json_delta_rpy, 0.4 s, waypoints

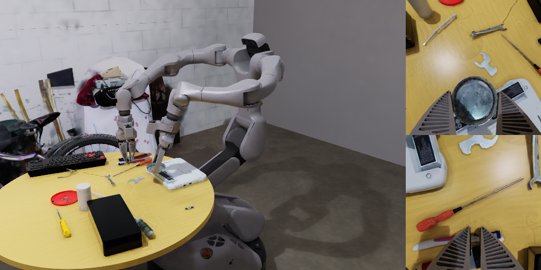R 373 -150 27, 1 6 -100, 99 -16 0, 18. L 336 103 83, 32 -13 -94, -38 -93 0, 91. Base. Camera 959 1580 816, -48 -81 -34, -86 51 0

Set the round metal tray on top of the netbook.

{"right": {"position": {"x": 0.0, "y": 0.1, "z": 0.0}, "grip": 0.16}, "left": {"position": {"x": -100.7, "y": 8.9, "z": 1.9}, "rotation": {"roll": -0.3, "pitch": 0.4, "yaw": -6.7}, "grip": 0.73}}
